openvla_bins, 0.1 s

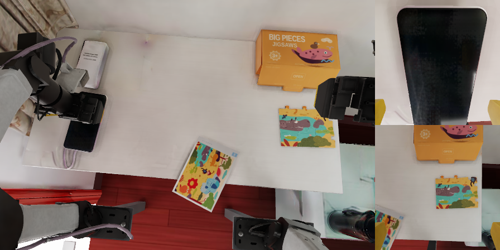R 285 -47 414, 2 -22 97, 100 6 -1, 94. L -290 -31 642, 1 26 96, 99 15 -5, 94. Camera 698, 0 -26 -97

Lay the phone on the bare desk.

128 128 128 128 128 128 255 128 130 134 128 128 128 255
